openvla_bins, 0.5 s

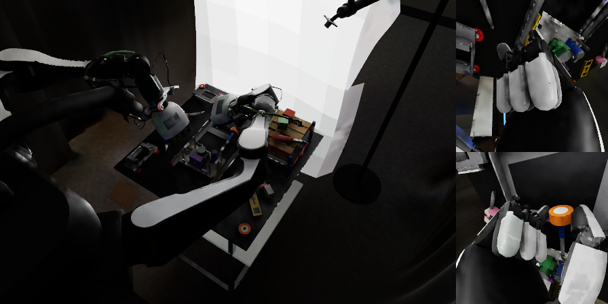R 23 -71 1193, 6 76 64, 87 27 -41, 33, tips 36 100 70, 38 42 76, 23 74 6, 39 72 -7, 54 70 -19. L -221 -71 1112, -63 48 61, 68 72 13, 79, tips 31 -126 77, 34 -22 81, 19 -74 13, 34 -73 -1, 49 -73 -14. Camera 899, 0 -64 -77

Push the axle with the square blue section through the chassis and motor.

125 136 121 127 132 133 0 128 128 128 128 128 128 128 128 128 128 128 128 128 128 128 128 128 128 128 128 128 229 128 128 128 128 128 128 128 128 128 128 128 128 128 128 128
